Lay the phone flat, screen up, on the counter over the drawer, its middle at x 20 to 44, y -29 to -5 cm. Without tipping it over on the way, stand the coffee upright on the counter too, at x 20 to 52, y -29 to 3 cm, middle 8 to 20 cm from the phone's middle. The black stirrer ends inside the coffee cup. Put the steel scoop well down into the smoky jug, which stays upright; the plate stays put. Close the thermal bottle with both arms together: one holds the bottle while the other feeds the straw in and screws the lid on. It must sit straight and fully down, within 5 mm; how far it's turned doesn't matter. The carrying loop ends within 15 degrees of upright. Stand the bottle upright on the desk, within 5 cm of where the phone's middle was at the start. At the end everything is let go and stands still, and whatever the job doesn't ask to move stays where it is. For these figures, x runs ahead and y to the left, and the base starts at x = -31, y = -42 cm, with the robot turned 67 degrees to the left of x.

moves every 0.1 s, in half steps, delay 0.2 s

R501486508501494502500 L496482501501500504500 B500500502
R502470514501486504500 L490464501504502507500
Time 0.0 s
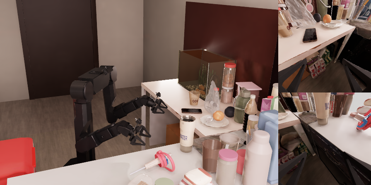C519 R511709638587537468465501406099e404734664 L547709751589537472470500405100e447734794

R505438522499476504500 L488418502504502505500
R507412521496470506500 L486388502502502508500
R508398525494470502500 L485374505504502505500
R505404528494470502500 L487376511505500503500
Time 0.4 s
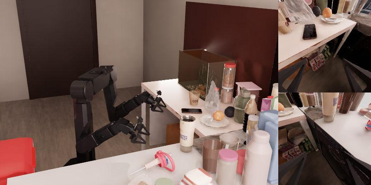C519 R511707643587545481478502403099e407733659 L544705751583549473470499405100e454732794

R504410532495468504500 L485386513506500506500
R504438511494482500500e535462426 L490426503516508497500e730194783
R504438513496482499500e534452417 L481440525525502511500e715094723
R498438528497470511500 L470440537524498524500e664068638
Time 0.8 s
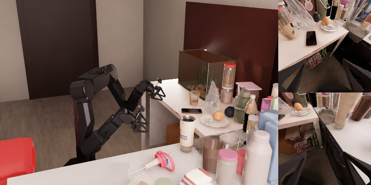C519 R512691649587550499499501400099e418727645 L543682750580552470470492405100e482716806

R505410528494470506500 L470412550523494526500e613078583
R508430512495484497500e541442430 L478432568523486520500e555176560
R499478498493496498500e505472463 L493456582520480508500e507288548
R495504504 L494484554513488500500e487406531
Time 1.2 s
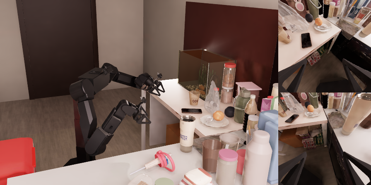C519 R513679654583554515517501401099e427718631 L539671745572561467463493407100e509669826

R496504506 L491506518506498500500
R496502506 L492510501
R495502504 L494508500
R497502503 L494508500
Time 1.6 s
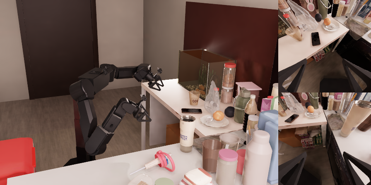C519 R513678653583555514517499402099e428714627 L539666754574563477471499404100e510645832

L496506499
L498504501
hold
hold
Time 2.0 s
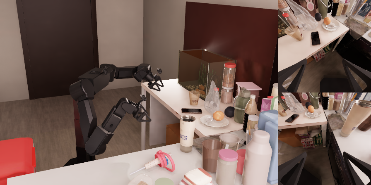C519 R512678654582555514518499402099e427714627 L539667754573564477470499404100e510647832

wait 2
Le498530501
Le494562502
L499500503500498506500e492548502
R500482494 L501474497e497516499
R505462490 L507452496e499504496
R505466490 L506456494e497512497
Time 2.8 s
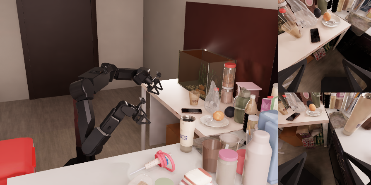C519 R511683656583554516519500402099e422716629 L537673755572565477469501405100e508654833

R505472490 L507462496e495516497
R505474488 L507460496e495518497
R504468492 L506464498e491520499
R503470495 L502464499e490520501
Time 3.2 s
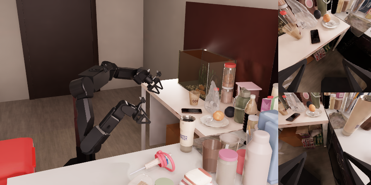C519 R512682655583554516519500402099e420713629 L538672754573565477469501405100e508654832

R501468497 L502466499e487522500
R499468498 L500464500e486524502
R500466500 L500468500e484526501
R501466497 L500466500e484526501
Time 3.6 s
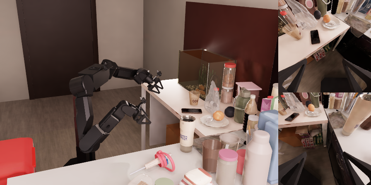C519 R512682654582555515518500402099e418711630 L538672754573565477470500405100e507656832

R500466500 L500468500e482530502
R498468501 L501466502e480528502
R500466500 L500466500e479530500
R500466500 L501466502e477534499
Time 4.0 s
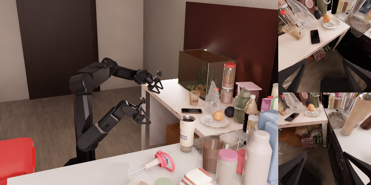C519 R512682654582555515518500402099e416709631 L538672754573565477470500405100e505659832

R500468500 L501468502e475536500
R500468500 L501466502e472536498
R500466500 L501468502e472536497
R500466500 L501466502e469538495
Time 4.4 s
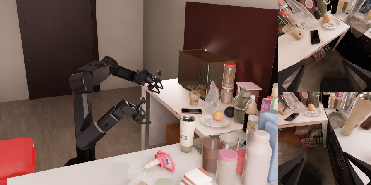C519 R512682654582555515518500402099e414707631 L538672754573564477470500405100e502663832

R500468500 L499468503e467540494
R500466500 L499466503e467540494
R500466500 L499468503e462544491
R500466500 L501468502e458548488
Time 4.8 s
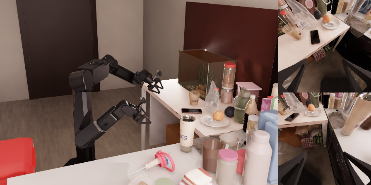C519 R512682654582555515518500402099e412704632 L538672754573564477469500405100e499668831

R500466500 L501468502e457550484
R500468500 L501468502e455548483
R500466500 L501468504e450552480
R500466500 L499470503e446556475
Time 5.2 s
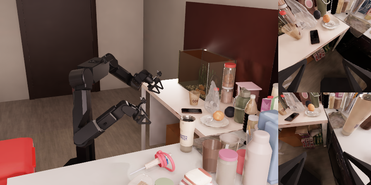C519 R512682654582555515518500402099e410702632 L538671754573564476469500405100e494673830

R500466500 L499468504e445554472
R501468502 L499466504e441556466
R499468503 L499470504e434562458
R501466502 L499470504e429564449
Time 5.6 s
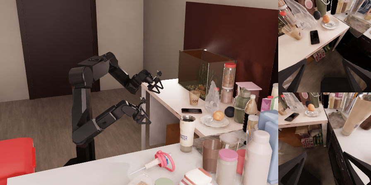C519 R512682654582555515518500402099e408699633 L538671753573564476469500405100e487680826

R500466500 L499470504e427564442
R500466500 L500468506e424560434
R498468501 L500470506e418564421
R501466502 L497472505e417560411
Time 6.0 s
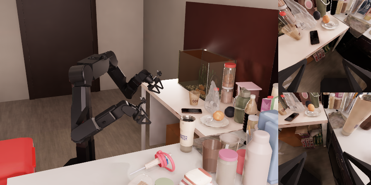C519 R512682654582555515518500402099e406697634 L538671753573564476469500405100e479688819

R500466500 L498472507e421552405
R500466500 L499472509e425542404
R500468500 L498474507e431534402
R500466500 L498476507e444518417
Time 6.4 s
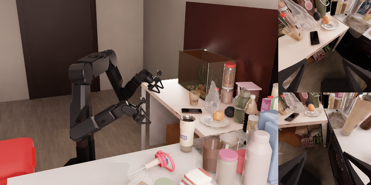C519 R512682654582555515518500402099e405694634 L538670753573563476469500405100e469696807

R500468500 L497478505e453510425
R500472500 L496482506e452508423
R500476500 L494488506e449508411
R500482500 L494494506e468496458
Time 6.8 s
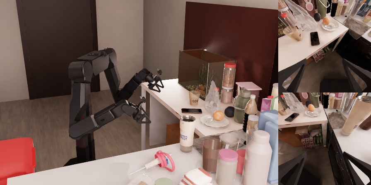C519 R512681654582555515518500402099e404691634 L539668753574563476469499405100e463699796

R500484500 L494500506e482492489
R500488500 L494506506509504501500e485496499
R503490501 L494508508513506500500e477506480
R503492501 L493510504506504500500
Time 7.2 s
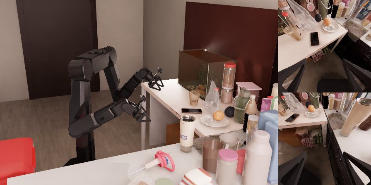C519 R512679654582555515518500402099e404688635 L539666753574563476472496404100e461697793

R501496502 L492512502
L490516503
L492516502
L494512502
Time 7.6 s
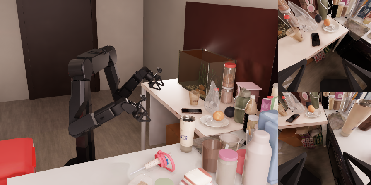C519 R512678654582555515518500402099e404688635 L539666754574563476471499404100e461696795

L499504503
hold
hold
hold
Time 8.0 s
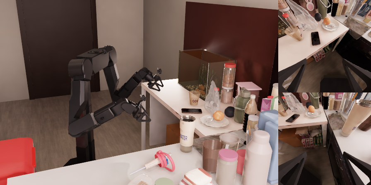C519 R512678654582555515518500402099e403688635 L538667754573564476470499405100e458697792

hold
hold
B504502504
B509503509
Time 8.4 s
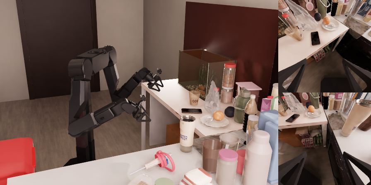C519 R512678654582555515518500402099e404688635 L538667754573564476469500405100e458697791

B514505512
B517507514
R502496499 B519508515
R502496499 B519508515
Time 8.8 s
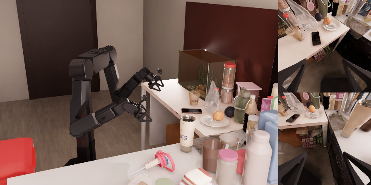C519 R515679655582555516519500402099e406688635 L540668756573564477470500404100e459698792

R502496499 B519508515
R502494499 B519507515
R502496499 B519507515
R502496499 B520507515
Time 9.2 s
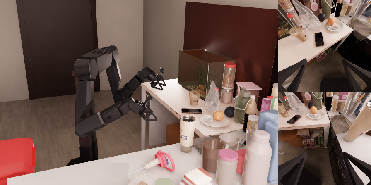C519 R522679659581555519522500403099e414688635 L544668760574564479473500404100e462698794

B520508515
B520508515
B520508515
B519508515
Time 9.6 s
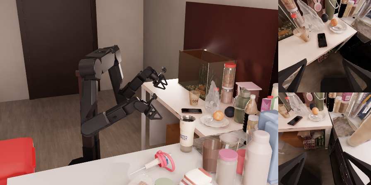C519 R529679663581555521525500403099e422688636 L548668765575564482476500403100e466698796

B519508515
B519508515
B519508515
B519507515
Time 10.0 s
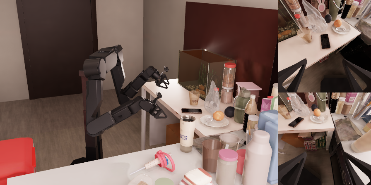C519 R537679668580555523528500404099e431688637 L553668770575564484479500402100e469698798

B520507515
B520507515
B520507515
B520508515
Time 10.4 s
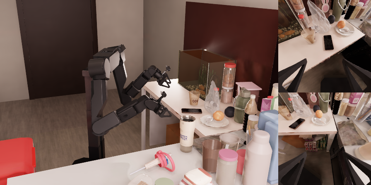C519 R544679672579555526531500405099e439688639 L557668775576564486482500402100e472698801

B519508515
B519508515
B519508515
B519508515
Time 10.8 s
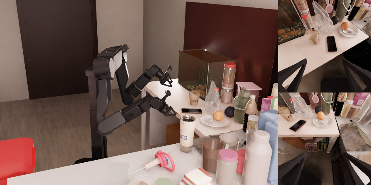C519 R551679677579555528534500406099e447688640 L561668780576564488485500401100e475698803

B519507515
B520507515
B520507515
B520507515
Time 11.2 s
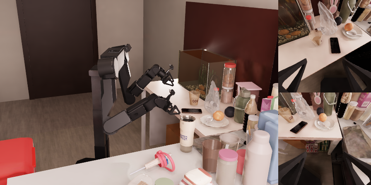C519 R558679682578555531537500407099e455688642 L564668785576564491488500401100e478698806

B520508515
B519508515
B519508515
B519508515
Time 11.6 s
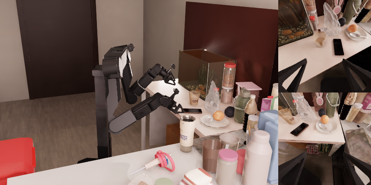C519 R564679687577555533540500408099e463688644 L568668790577564493491500400100e481698809

B519507515
B520507515
B520507515
B520507515
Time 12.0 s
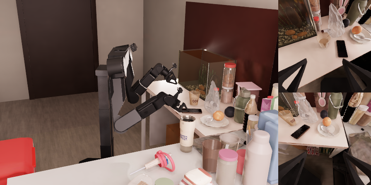C519 R571679693576555535542500409099e471688646 L571668796577564495494500400100e484698811

B520508515
B519508515
B519508515
B519507515
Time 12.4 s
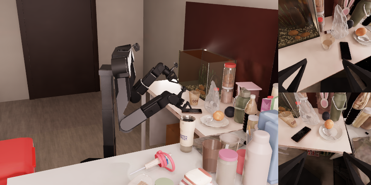C519 R577679698575555537545500411099e478688649 L574668801577564498497500400100e487698814

B519507515
B520507515
B520507515
B520507515
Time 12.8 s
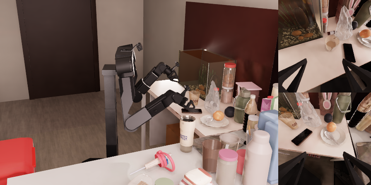C519 R583679704573555540548500412099e486688652 L577668807577564500500500400100e489698817

B520507515
B519507515
B519508515
B519508515
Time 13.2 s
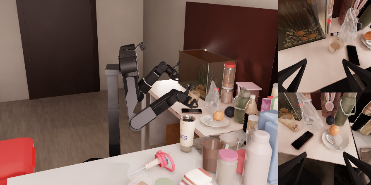C519 R589679710572555542550500414099e494688655 L580668813577564502503500400100e492698820

B519508514
B520507515
B520507515
B520507515
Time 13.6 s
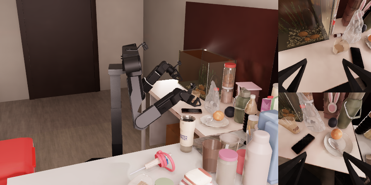C519 R595679716571555544553500415099e501688658 L583668818577564505506500400100e495698823

B520507515
B520507515
B519507515
B519507515
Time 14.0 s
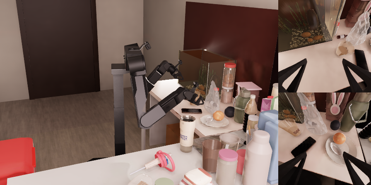C519 R601679722569555546555500417099e509688661 L586668824577564507509500400100e497698826

B519507515
B519507515
B520507515
B520507515
